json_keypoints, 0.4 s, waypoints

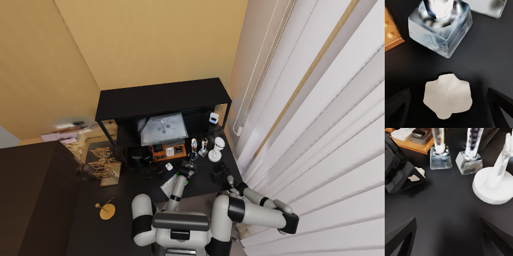R 405 -193 128, 67 52 -53, 62 -79 0, 68. L 483 -13 32, 60 -15 -79, -26 -97 -1, 85. Camera -92 -29 1199, 63 2 -78, 5 -100 2
{"right": {"points": [324.6, -255.9, 191.1, 377.6, -158.5, 127.6, 432.0, -228.0, 127.7]}, "left": {"points": [411.1, 4.8, 126.6, 469.2, -63.8, 31.4, 496.5, 37.4, 32.9]}}

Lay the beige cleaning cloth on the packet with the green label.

{"right": {"points": [324.1, -256.9, 190.6, 377.1, -159.5, 127.0, 431.6, -228.9, 127.2]}, "left": {"points": [411.1, 4.4, 112.7, 474.4, -44.8, 17.7, 491.3, 18.4, 18.7]}}
